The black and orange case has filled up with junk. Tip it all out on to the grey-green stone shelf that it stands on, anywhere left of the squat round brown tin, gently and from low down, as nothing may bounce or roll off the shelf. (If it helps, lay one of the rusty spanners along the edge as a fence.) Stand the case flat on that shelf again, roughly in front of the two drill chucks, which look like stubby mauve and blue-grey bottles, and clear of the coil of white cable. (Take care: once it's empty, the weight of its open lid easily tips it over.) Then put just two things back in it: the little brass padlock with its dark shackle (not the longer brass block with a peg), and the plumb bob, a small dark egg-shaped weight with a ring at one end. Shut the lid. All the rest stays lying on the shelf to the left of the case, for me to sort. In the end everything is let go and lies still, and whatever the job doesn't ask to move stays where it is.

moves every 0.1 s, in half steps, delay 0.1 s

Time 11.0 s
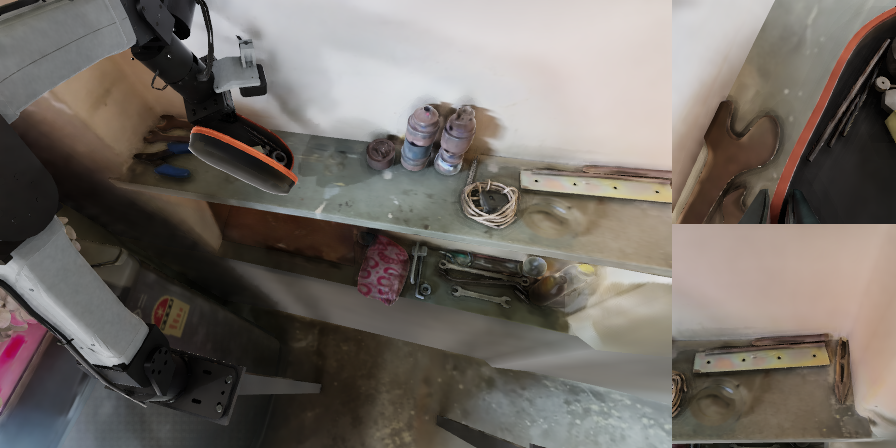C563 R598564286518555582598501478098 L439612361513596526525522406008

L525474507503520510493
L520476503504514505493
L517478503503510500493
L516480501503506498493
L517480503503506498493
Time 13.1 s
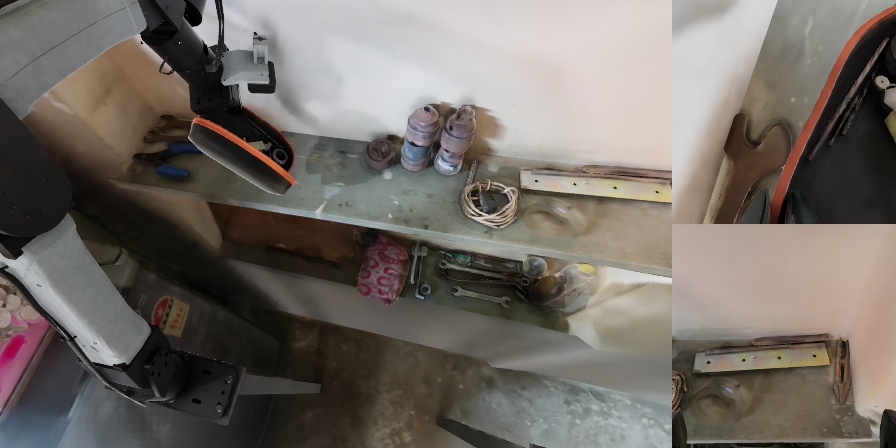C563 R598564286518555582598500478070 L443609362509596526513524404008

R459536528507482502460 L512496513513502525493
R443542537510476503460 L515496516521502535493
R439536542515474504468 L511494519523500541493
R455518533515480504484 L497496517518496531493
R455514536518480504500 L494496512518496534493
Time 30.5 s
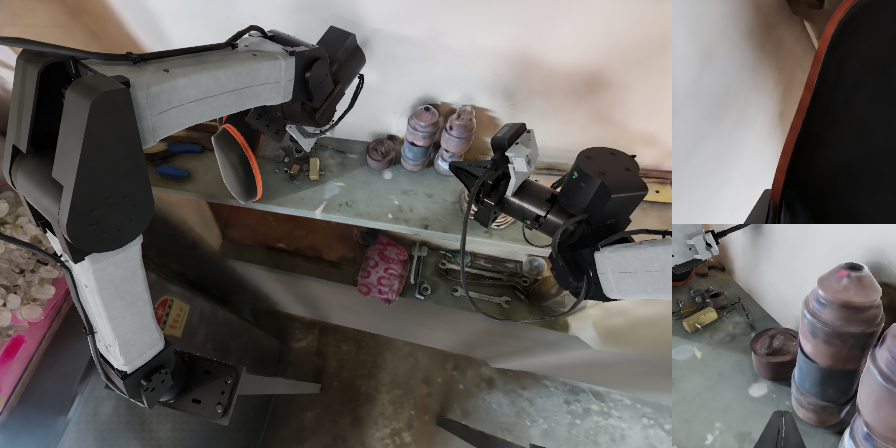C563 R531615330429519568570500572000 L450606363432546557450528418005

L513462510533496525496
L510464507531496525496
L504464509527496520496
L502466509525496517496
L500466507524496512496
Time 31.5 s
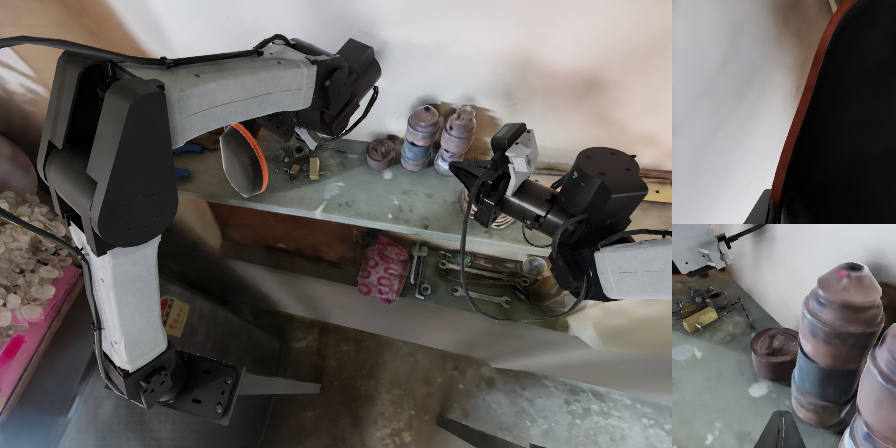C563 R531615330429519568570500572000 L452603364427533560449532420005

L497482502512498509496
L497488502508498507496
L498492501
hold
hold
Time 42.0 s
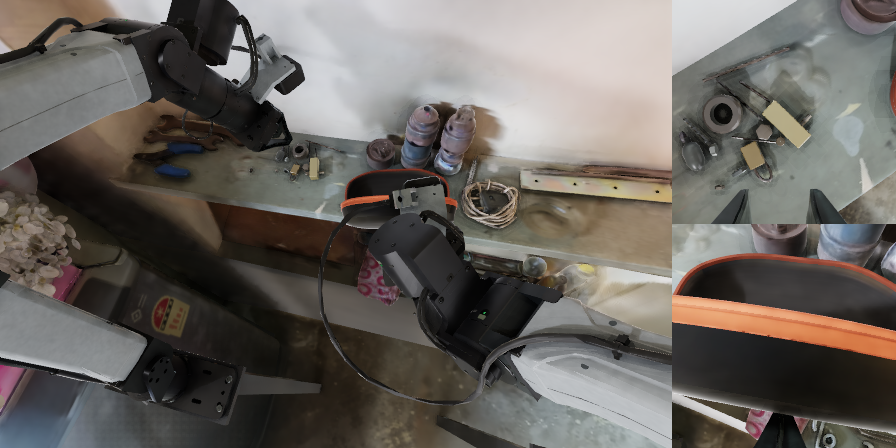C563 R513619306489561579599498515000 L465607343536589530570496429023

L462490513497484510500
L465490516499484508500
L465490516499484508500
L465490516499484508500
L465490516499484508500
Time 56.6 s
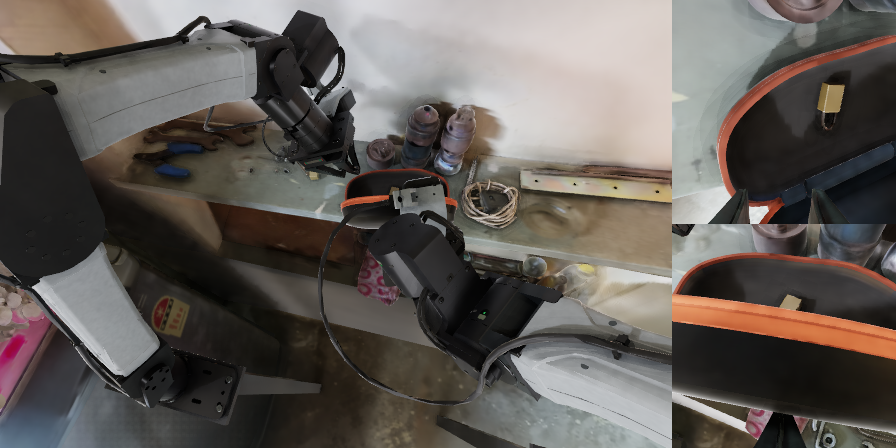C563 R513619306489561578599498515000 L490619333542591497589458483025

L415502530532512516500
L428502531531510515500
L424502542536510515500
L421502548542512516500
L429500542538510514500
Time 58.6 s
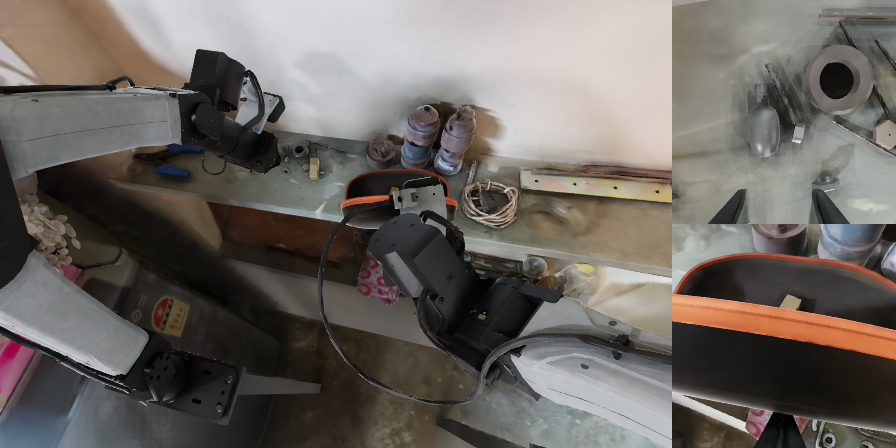C563 R513619306489561578599498515000 L453630350521590538591497458025

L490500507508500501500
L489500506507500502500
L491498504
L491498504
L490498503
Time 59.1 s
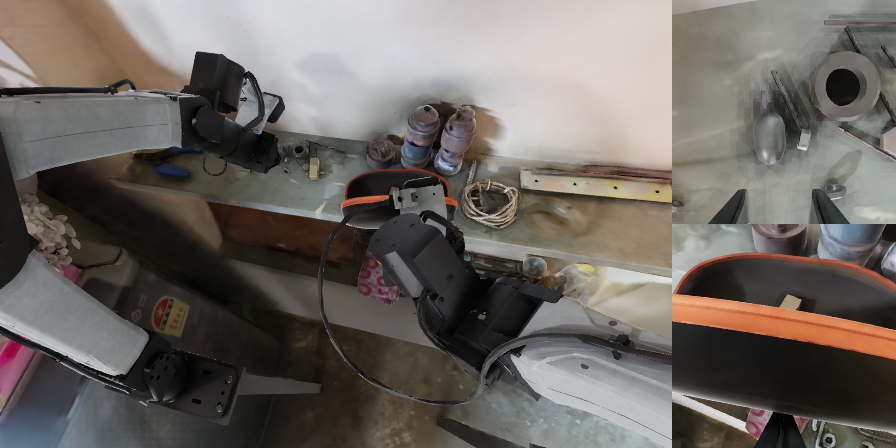C563 R513619306489561578599498515000 L453631351520589540591498458025

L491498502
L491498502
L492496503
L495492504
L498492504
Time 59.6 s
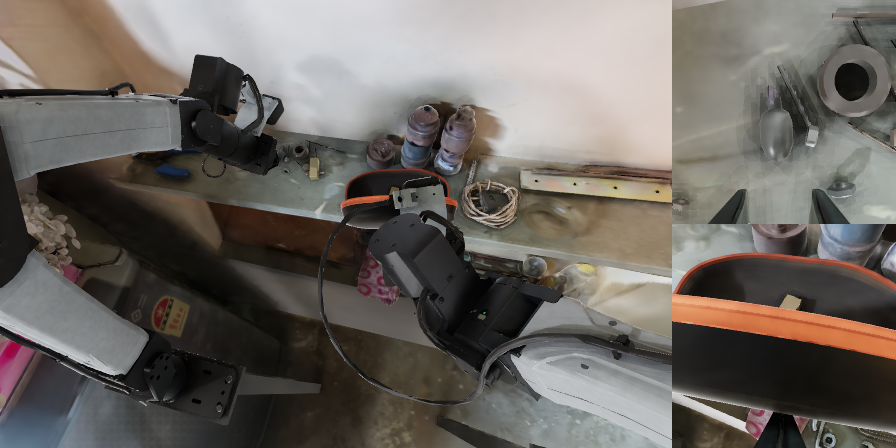C563 R513619306489561578599498515000 L452631351520589541591499458025

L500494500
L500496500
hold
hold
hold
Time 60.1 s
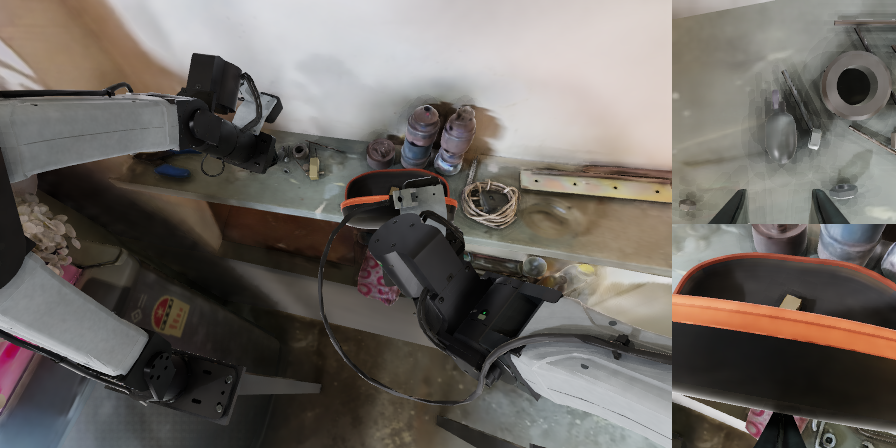C563 R513619306489561578599498515000 L452631351520589542591500458025

L501506502
L502514503
L503526508
L503538508
L504540505
L505544506
L506542508
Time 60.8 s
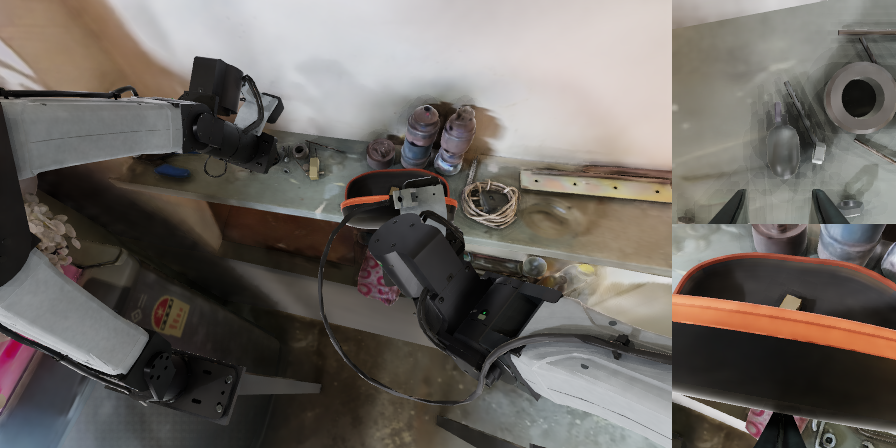C563 R513619306489561578599498515000 L452632353520588544591500458025

L507536510
L507528512
L509520516
L513514520
L514510522
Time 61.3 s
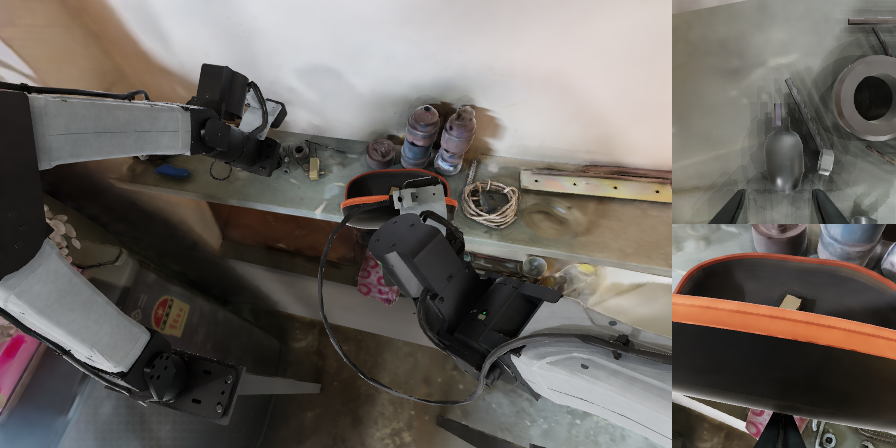C563 R513619306489561578599498515000 L453636353520588542591500458025

L514510522
L511512519
L510514513
L509514508
L508514507
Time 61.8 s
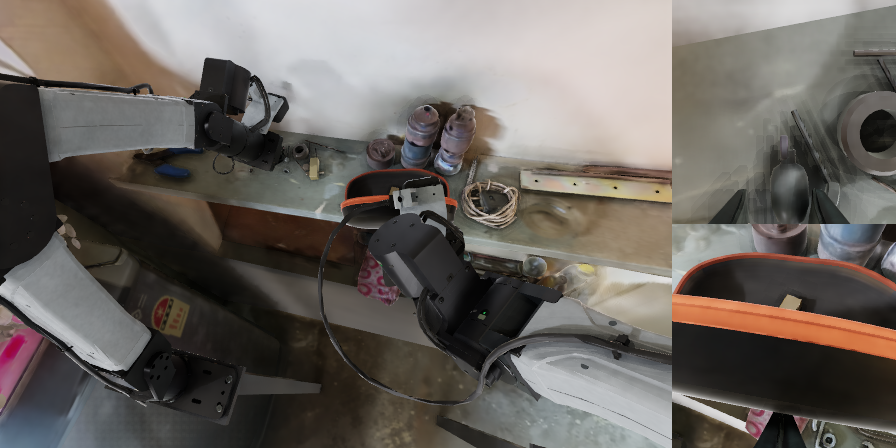C563 R513619306489561578599498515000 L453636356520588544591500458025

L508514507
L506514505
L508514504
L506514501
L504508499
L503504498
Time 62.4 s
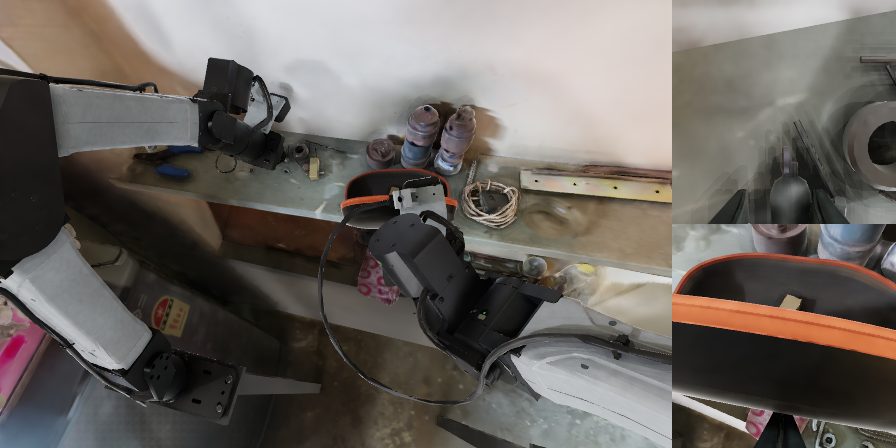C563 R513619306489561578599498515000 L454637357520588543591500458025

L503500498
L503500498
hold
hold
hold
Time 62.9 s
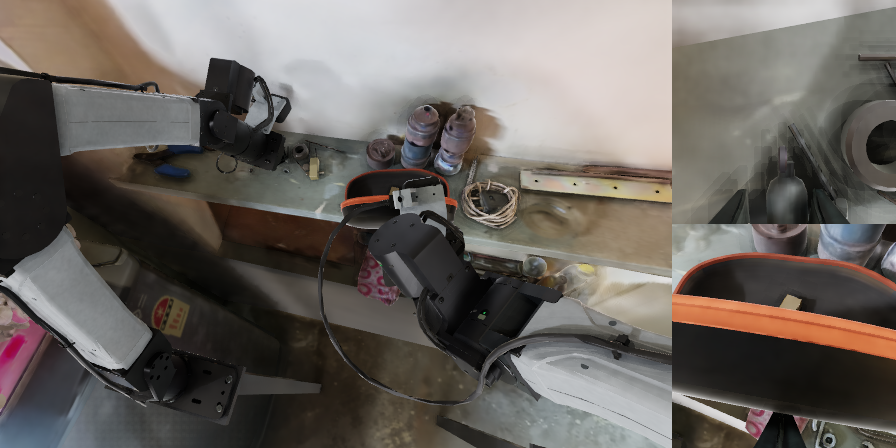C563 R513619306489561578599498515000 L454637357519589542591500458025

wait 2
L502500499500500500495
L502500499500500500495
L500500500500500500495
L498500501500500500495
L498500501500500500495
L498500501500500500495
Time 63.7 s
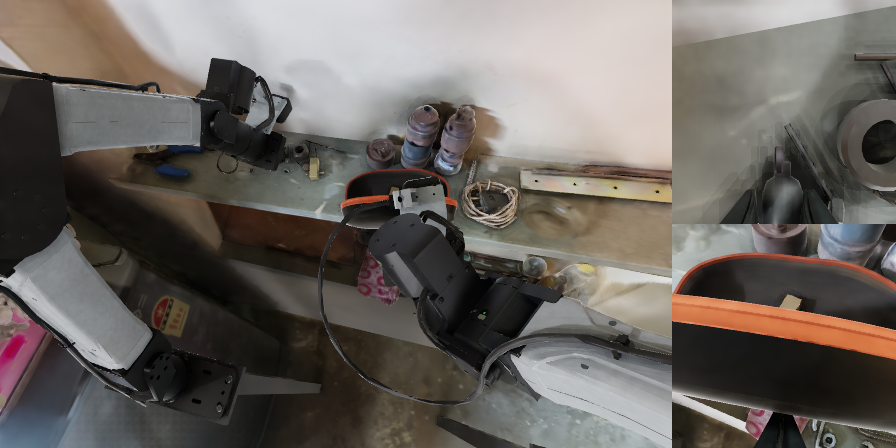C563 R513619306489561578599498515000 L454637357520589542591500458018

L498500501500500500495
L498500501500500500495
L498492501502500499507
L498486501503500498500
L499468498508500497500
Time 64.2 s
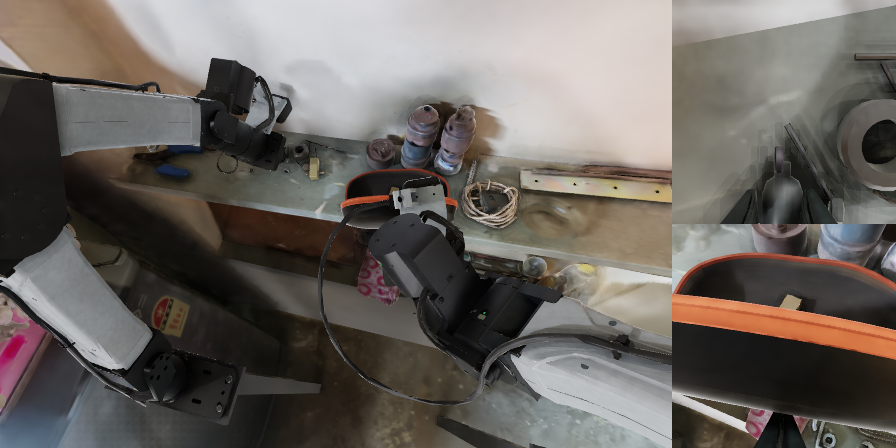C563 R513619306489561578599498515000 L454637357520589542591500458018

L499450498512500496500
L509434488510498493500
L517424480504498489500
L537438460489496486500
L555452447475496483500
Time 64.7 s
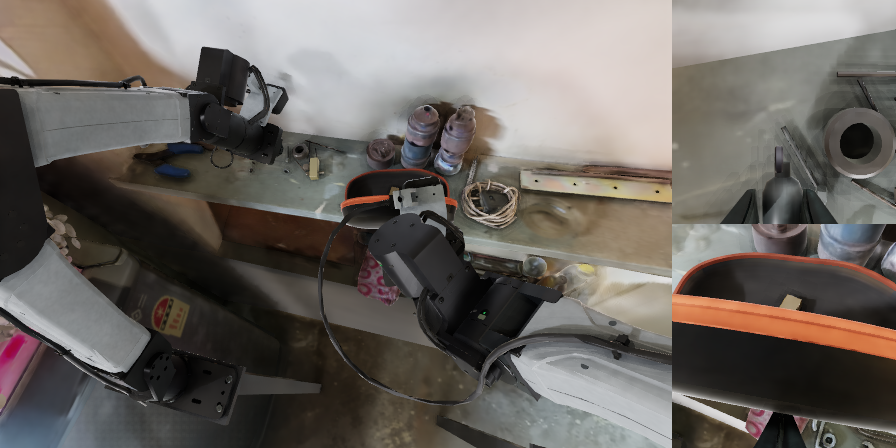C563 R513619306489561578599498515000 L455630356521587544591499459018

L571460438466494481500
L573464431459492478500
L552476442467492482500
L549482439463492483500
L552488432457492482500
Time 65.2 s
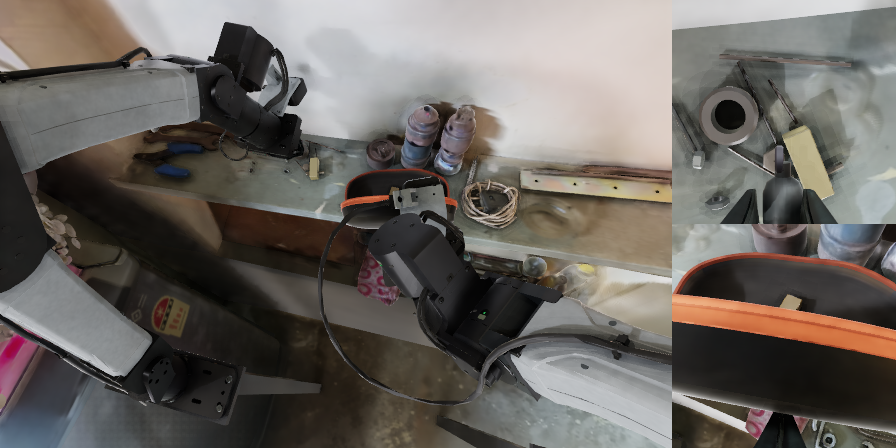C563 R513619306489561578599498515000 L467623348529591530591483463018

L547488446465494486500
L555490440461494484500
L557492433455492483500
L546494444462494486500
L555494440461494484500
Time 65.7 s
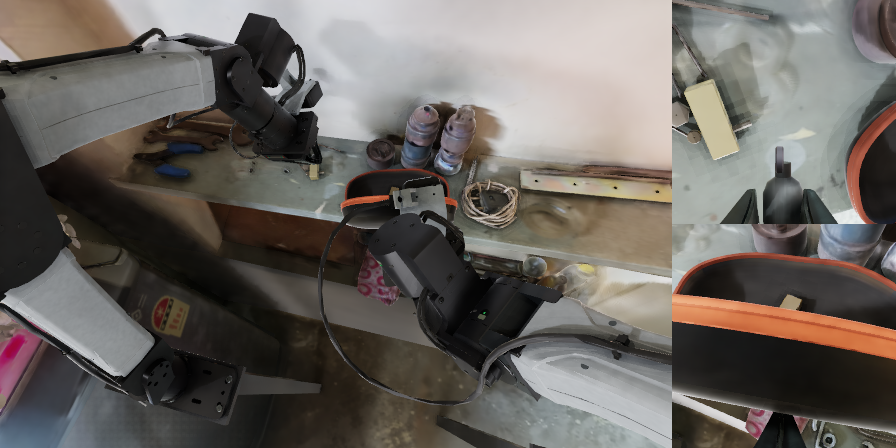C563 R513619306489561578599498515000 L477620340536592512591468472018

L561496438458494484500
L549496449466494488500
L558510454470496490500
L559522459474496492500
L550522470480496493500
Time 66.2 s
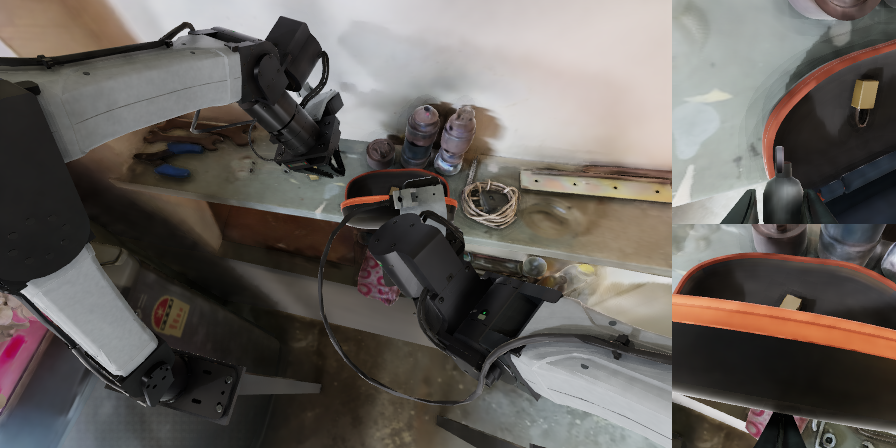C563 R513619306489561578599498515000 L488621332542591497589458481018

L546528478485498494500
L539528489492496493500
L538528497497498492500
L532524496498498494500
L525526494
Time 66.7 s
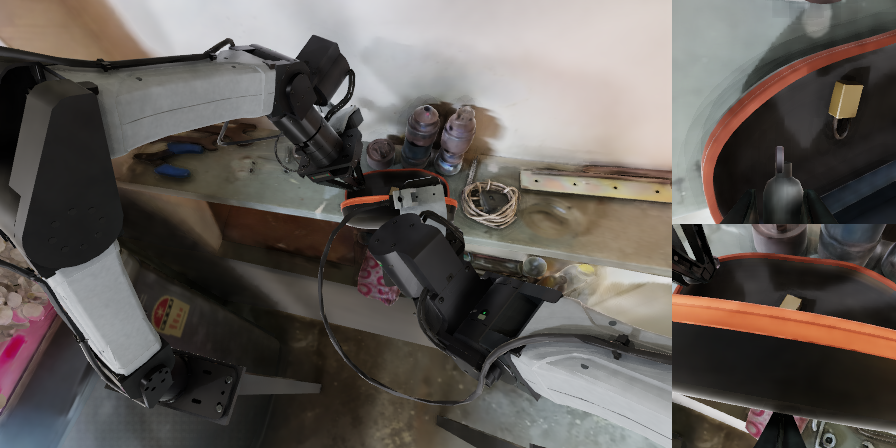C563 R513619306489561578599498515000 L495626330543590492588456485018

L520524493
L516526491
L512526489
L508526487
L506528485
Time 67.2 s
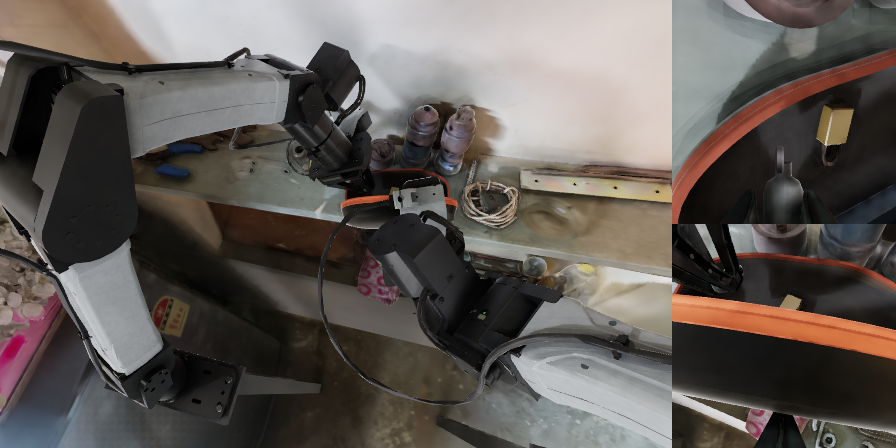C563 R513619306489561578599498515000 L499629331545589493588455485018

L506528485
L505524486
L502520486
L499514486
L499512486
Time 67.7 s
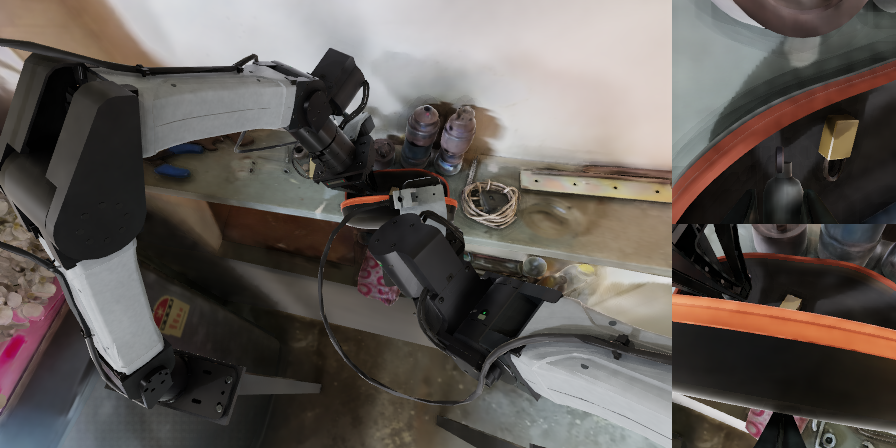C563 R513619306489561578599498515000 L500631331545589493588454486018

L498514484
L498514484
L499510486
L500506490
L502502496
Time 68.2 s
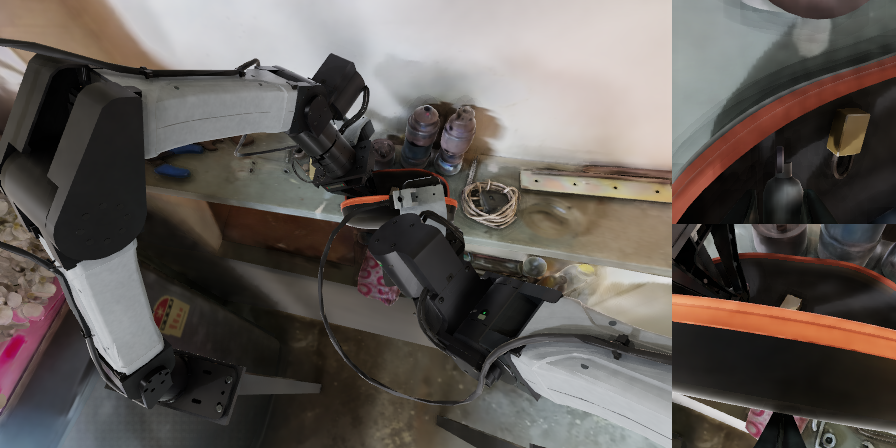C563 R513619306489561578599498515000 L500633329545589492588455486018

hold
hold
hold
hold
L500500500500500500514
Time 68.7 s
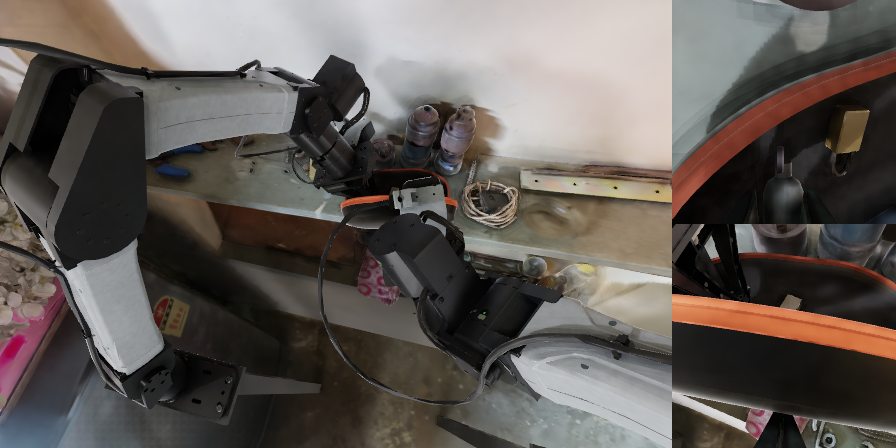C563 R513619306489561578599498515000 L500633329545589491588454486018

L500500500500500500511
L500500500500500500507
hold
hold
hold
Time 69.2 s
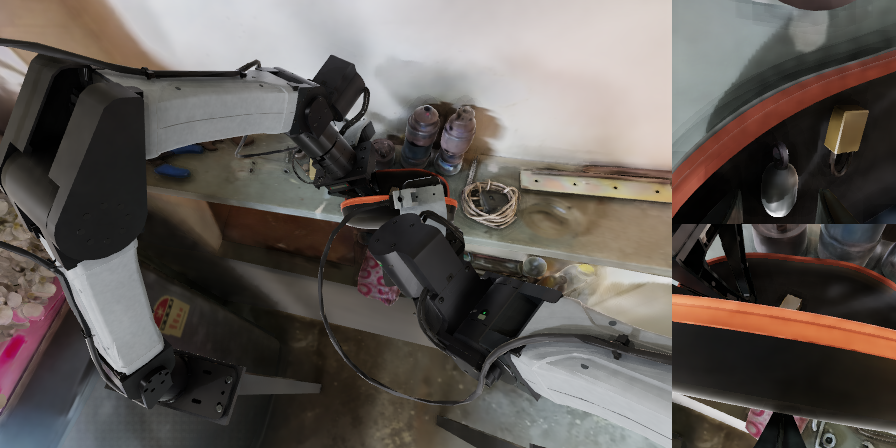C563 R513619306489561578599498515000 L500633329545589491588454486030

L497494500
L496488501
L488472501
L482456503
L465434506
L451412511
L456416515506502495500
L446414518511502494500
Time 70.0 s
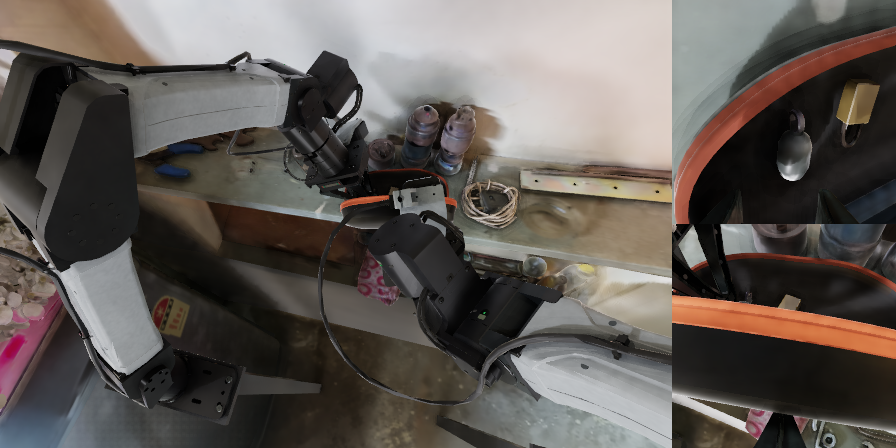C563 R513619306489561578599498515000 L496629328543589488589455488030

L439420515512504496500
L434424512510504497500
R501498504 L423424517516502498500
R503496510 L421426518522504499500
R504494515497500500500 L421430518524504499500
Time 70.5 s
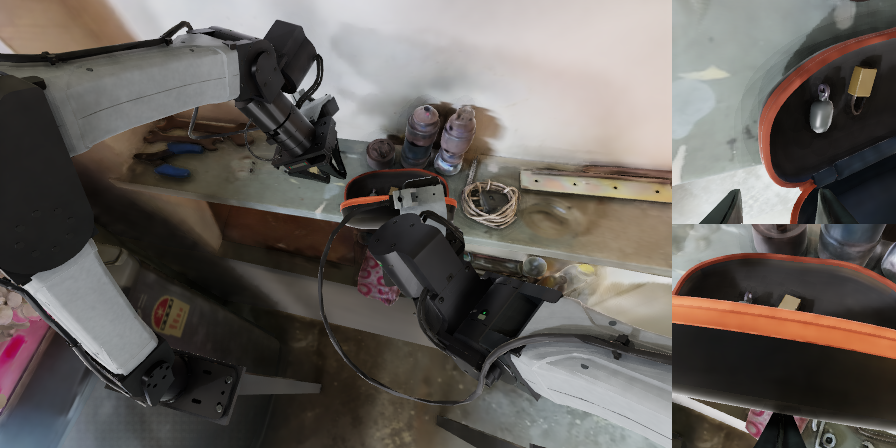C563 R513619306489561578599498515000 L485619332545589493588455487030

R502486526 L418438521528504501500
R503482538 L413444524532504503500
R504482542 L415448526535504504500
R504486549496496498500 L414446529538502504500
R503490555495496496500 L415442533541502505500
